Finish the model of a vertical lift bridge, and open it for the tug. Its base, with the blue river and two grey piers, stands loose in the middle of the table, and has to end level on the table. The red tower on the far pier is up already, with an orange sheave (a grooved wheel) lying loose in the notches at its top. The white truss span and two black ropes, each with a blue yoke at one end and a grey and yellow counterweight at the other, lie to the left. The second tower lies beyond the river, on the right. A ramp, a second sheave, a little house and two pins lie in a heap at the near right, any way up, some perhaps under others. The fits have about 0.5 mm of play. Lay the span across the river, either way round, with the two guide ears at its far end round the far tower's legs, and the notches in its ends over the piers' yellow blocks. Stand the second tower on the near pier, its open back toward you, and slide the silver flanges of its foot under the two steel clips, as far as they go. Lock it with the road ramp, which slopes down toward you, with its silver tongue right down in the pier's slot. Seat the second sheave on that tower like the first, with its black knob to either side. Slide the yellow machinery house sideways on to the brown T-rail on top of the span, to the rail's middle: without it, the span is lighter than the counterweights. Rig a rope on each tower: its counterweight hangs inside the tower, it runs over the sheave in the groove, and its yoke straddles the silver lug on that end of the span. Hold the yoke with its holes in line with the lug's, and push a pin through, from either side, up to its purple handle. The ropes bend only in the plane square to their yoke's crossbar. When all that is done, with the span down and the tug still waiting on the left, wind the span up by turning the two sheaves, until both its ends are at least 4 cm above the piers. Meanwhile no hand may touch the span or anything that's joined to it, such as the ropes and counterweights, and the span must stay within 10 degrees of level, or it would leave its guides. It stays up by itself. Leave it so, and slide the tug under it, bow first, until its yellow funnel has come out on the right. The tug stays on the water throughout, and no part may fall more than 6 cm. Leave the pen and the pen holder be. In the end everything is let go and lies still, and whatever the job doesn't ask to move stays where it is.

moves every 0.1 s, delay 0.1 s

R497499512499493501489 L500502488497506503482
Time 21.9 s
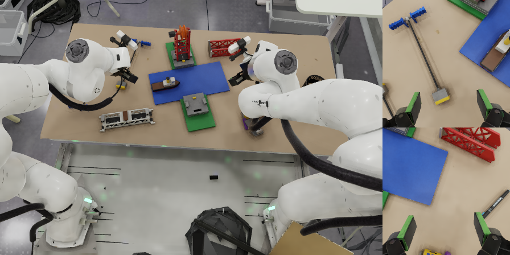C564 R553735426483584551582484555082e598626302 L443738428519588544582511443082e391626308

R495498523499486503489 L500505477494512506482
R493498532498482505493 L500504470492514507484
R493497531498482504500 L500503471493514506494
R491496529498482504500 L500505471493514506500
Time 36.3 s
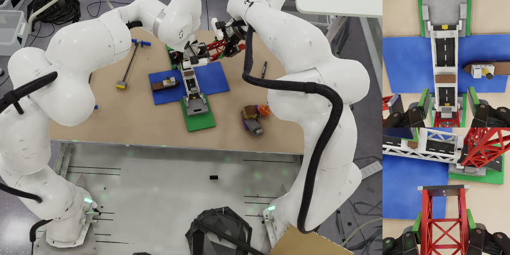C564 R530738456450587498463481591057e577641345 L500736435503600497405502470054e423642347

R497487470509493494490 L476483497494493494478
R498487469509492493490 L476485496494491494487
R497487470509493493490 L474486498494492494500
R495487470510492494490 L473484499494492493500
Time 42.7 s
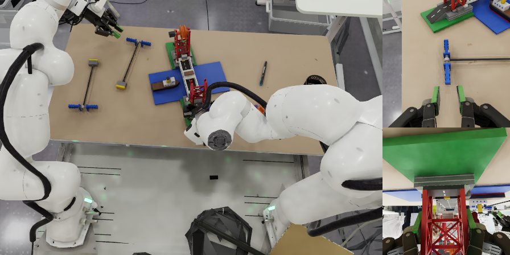C564 R512746401486565575402501481057e588627306 L428749488574565482476500403027e389676385

R498501503
R498501502
R498501502
R498501502500498500490
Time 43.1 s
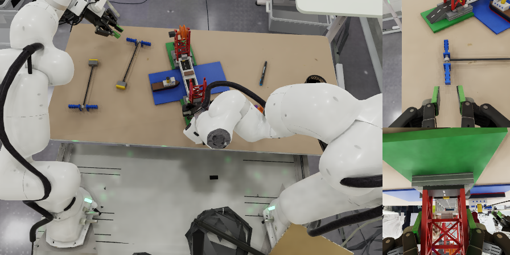C564 R511746402486565575402501481057e588627307 L428749488574565482476500403027e389676385

R498501504500496500490
R498501506500495500490
R498501507
R498501508
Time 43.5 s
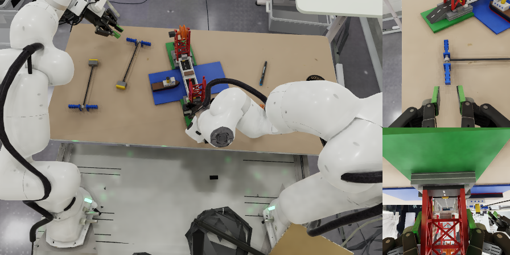C564 R511746403483564575403502476057e588627308 L428749488574565482476500403027e389676385

R499501507
R498501508
R498501508
R499501505
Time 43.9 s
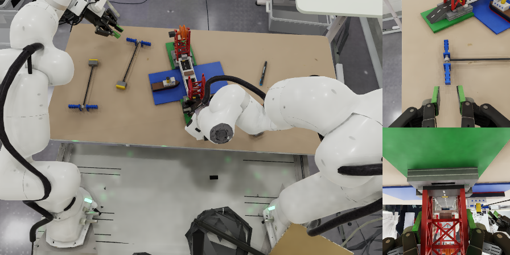C564 R510746406482564575403501476057e587627310 L428749488574565482476500403027e389676385

R500501502
R500501502
R500501502
R500501502
R500501502
R500501502
R500501502
R500501502
R500501502
R500501502
R500501502
R500501502
R500501502500500500514
R500501502500500500512
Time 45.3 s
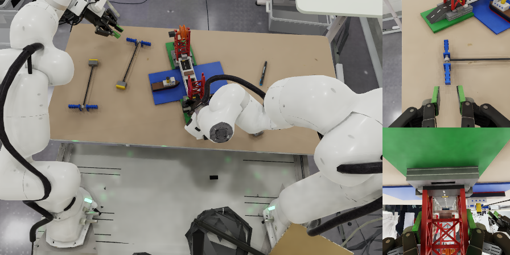C564 R510746406482564574403501476057e587627311 L428749488574565482476500403027e389676385

R500501502500500500512
R500500501500500500505
hold
hold
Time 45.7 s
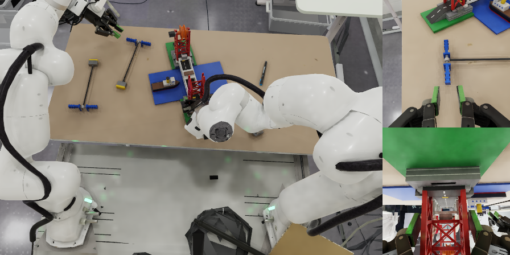C564 R510747407482564574403501476069e587627312 L428749488574565482476500403027e389676385

hold
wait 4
R502492491
R504483483
R509471473499501500500
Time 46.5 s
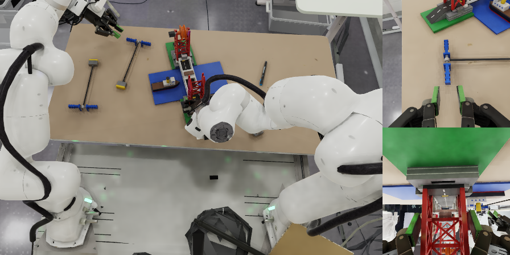C564 R510745405482564574403501475068e588627308 L428749488574565482476500403027e389676385

R513468470498502500500
R519480470494505502500
R524493472492508503500
R525501475491508502500
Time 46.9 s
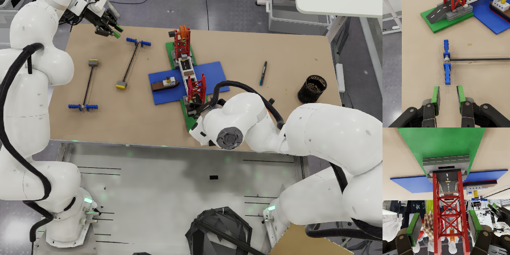C564 R516735394484567572402497480068e598627289 L428749488574565482476500403027e389676385

R524498475491508502500
R526498472490509503500
R525500473490508503500
R527499477490508503500
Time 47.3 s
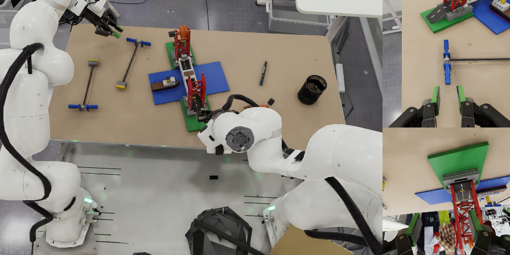C564 R526734383489575565401491493068e611631279 L428749488574565482476500403027e389676385

R530499480489510503500
R523499484491507502500
R524499488491507503500
R531501493489511504500
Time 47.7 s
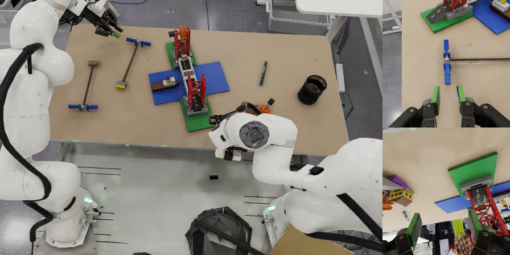C564 R536734376493583556401486507068e628638274 L428749488574565482476500403027e389676385

R523499496492507503500e528514500
R521498494492506503500e528516500
R528501495488510504500
R524499498491507502500
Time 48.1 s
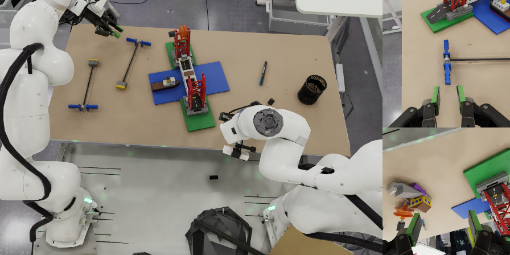C564 R547734374495589545404483522068e638643272 L428749488574565482476500403027e389676385

R522496504493506503500
R526501509491509503500
R525499511491507503500
R522497513492506503500
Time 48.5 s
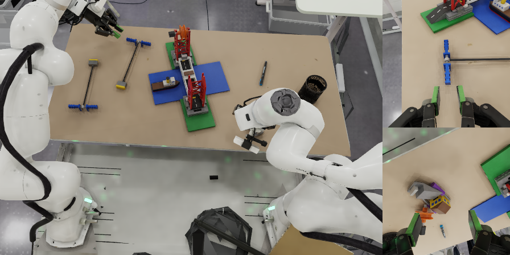C564 R557734376495594534408482535068e643647270 L428749488574565482476500403027e389676385

R521500512491507503500
R526499517491508502500e498493510
R514498511495504501500e500496508
R509500507496503501500
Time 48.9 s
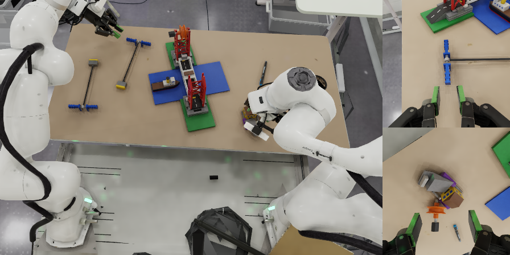C564 R566733381494597524413483546068e642646271 L428749488574565482476500403027e389676385

R510500506496503501500
R513499509496504501500
R510499507497503501500
R508500505497502501500
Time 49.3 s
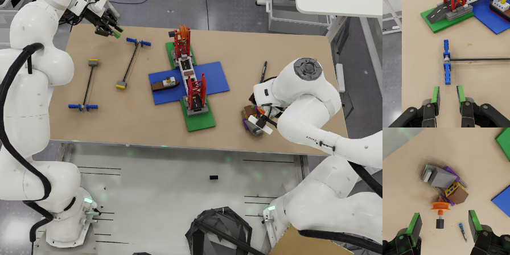C564 R570733383493598520416484551068e642645273 L428749488574565482476500403027e389676385

R507500505497502501500
R506499505497502501500
R506500505497502501500
R507500505497502501500
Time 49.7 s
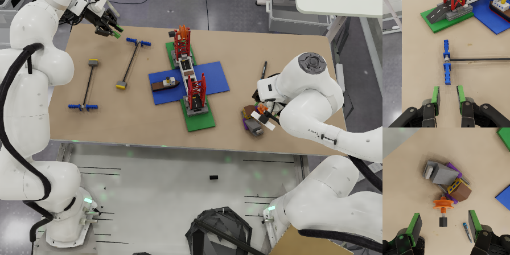C564 R572733385492598517417484554068e641644274 L428749488574565482476500403027e389676385

R505499504
R502500501497523503500e492495498
R500500500496546507500e482492492
R500500501496554507500
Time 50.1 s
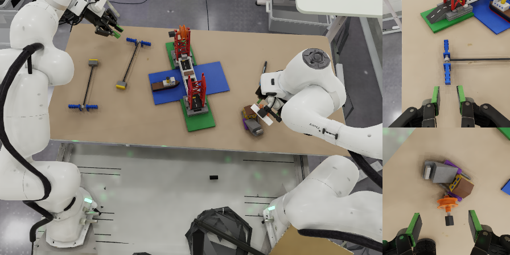C564 R574733386491599515434483574068e639643275 L428749488574565482476500403027e389676385

R500501501496554507500
R500501500496553507500
R499500500496553508500
R499501500496553508500
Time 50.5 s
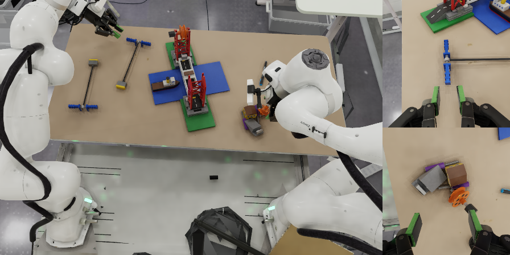C564 R574733386492599515510486598068e629639270 L428749488574565482476500403027e389676385

R500501501495553508500
R499500501495553508500
R499500501496553508500
R499500501498530504500
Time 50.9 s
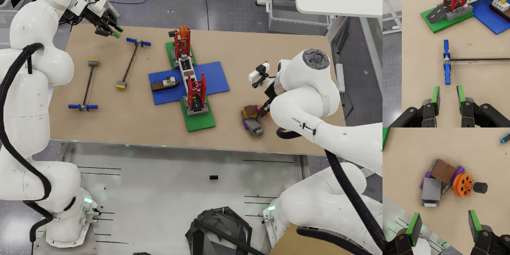C564 R574733386491599515579498561068e619637267 L428749488574565482476500403027e389676385

R499501500499507500500
hold
hold
hold
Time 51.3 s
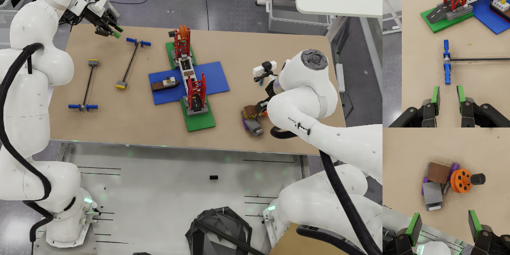C564 R574733386492599515588499547068e615637265 L428749488574565482476500403027e389676385

hold
R499500500498523504467
R500500500496547507467
R501500501496554507470
R500500500496553507480
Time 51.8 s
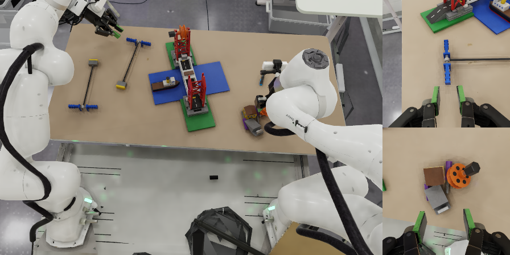C564 R574733386491599515600508504050e611636265 L428749488574565482476500403027e389676385

R508502511496535506490
R517505521496517504500
R520506527495510505500
R516505523496508504500
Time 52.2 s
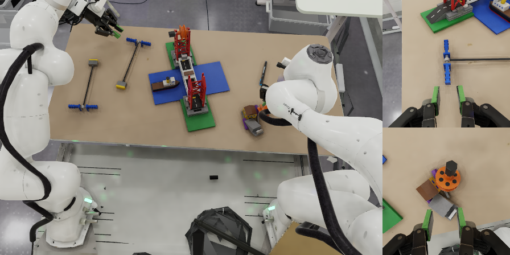C564 R579734391490599513590515460035e604634268 L428749488574565482476500403027e389676385

R510501516498507503500
R506500509499504502500
R505502508499503502500
R505502508499504502500
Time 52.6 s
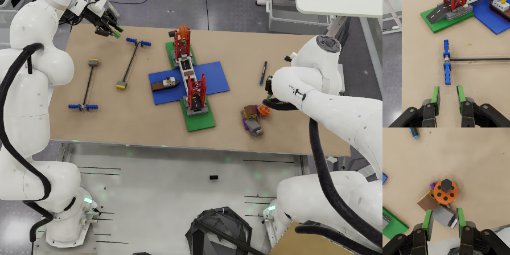C564 R583735397486599510586517452035e602630278 L428749488574565482476500403027e389676385

R507502509499504501500
R506501507499503501500
R505501507499503501500
R505501506499503501500
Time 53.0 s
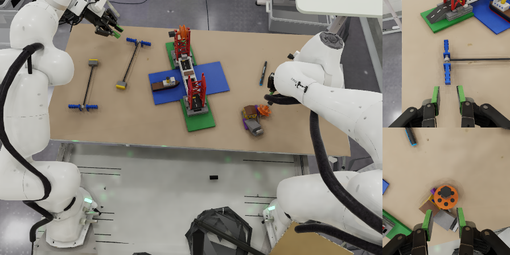C564 R585736400485598509583518447035e602629282 L428749488574565482476500403027e389676385

R504501506499502501500
R504501505499502501500
R503500503
hold
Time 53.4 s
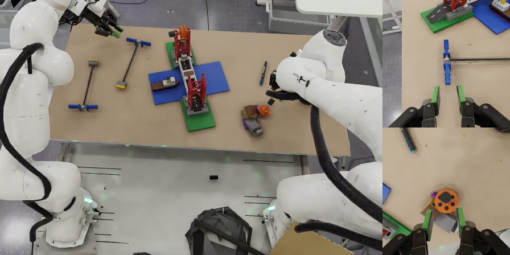C564 R586736402484598509581518444035e602628285 L428749488574565482476500403027e389676385

hold
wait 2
R498510501
R498518502
R498519503
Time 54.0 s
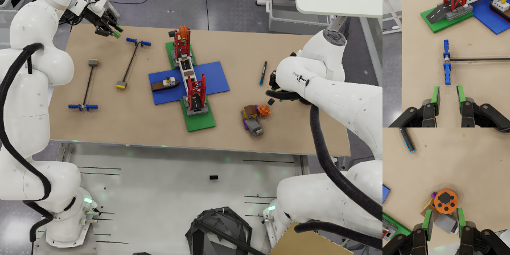C564 R586738402484598508581518444035e602628286 L428749488574565482476500403027e389676385

R498514503
R497509501
R498511501
R498510502
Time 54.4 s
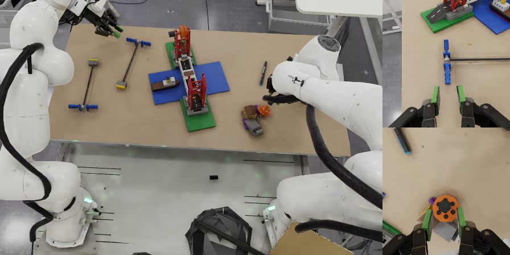C564 R585743403484598508581518444035e601627290 L428749488574565482476500403027e389676385

R499508502
R499506501
R499507501
R498508501
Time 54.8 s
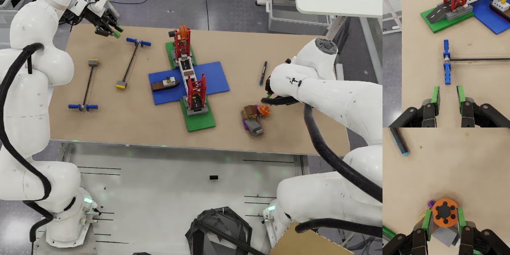C564 R585746403484598508581518444035e601627292 L428749488574565482476500403027e389676385

R498506501
R499503501
hold
R500500500500500500465
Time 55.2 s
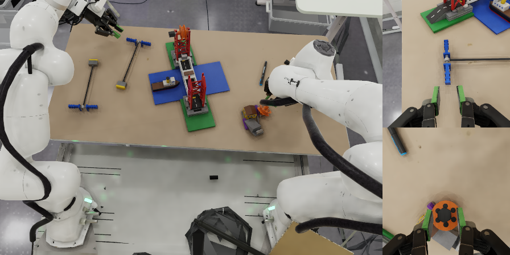C564 R585748403484598508581518444035e601627294 L428749488574565482476500403027e389676385

R500500500500500500465
R500500500500500500468
R500500500500500500478
R500500500500500500480
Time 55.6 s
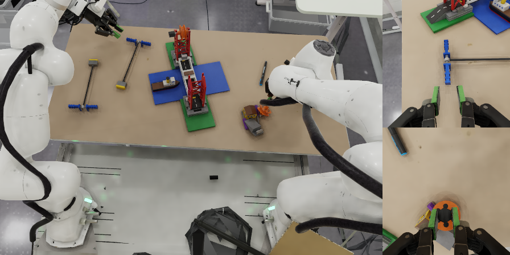C564 R585748403484598508581518444020e601627294 L428749488574565482476500403027e389676385

R500500500500500500480
R500500500500500500480
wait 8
R500484500
R499468500
R488458491496504503490
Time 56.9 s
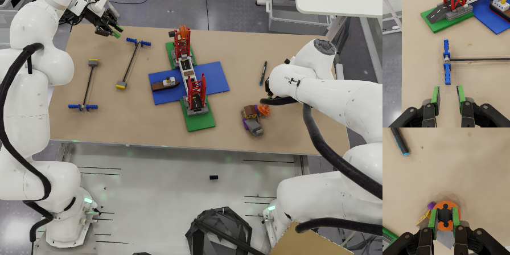C564 R584745404483598509581519444020e601627292 L428749488574565482476500403027e389676385

R478462483493507506490
R470474482491507508490
R470479485492507507490
R474484485492506507490
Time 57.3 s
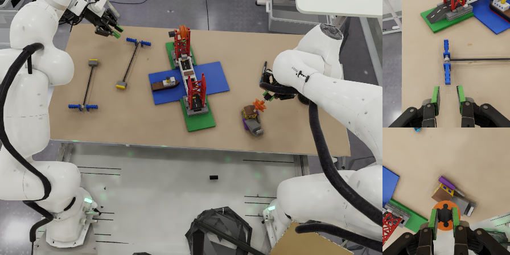C564 R575731398475597501574520436020e603628283 L428749488574565482476500403027e389676385

R473482485493507507490
R472481484493507508490
R473482486493507507490
R471484490492507507490
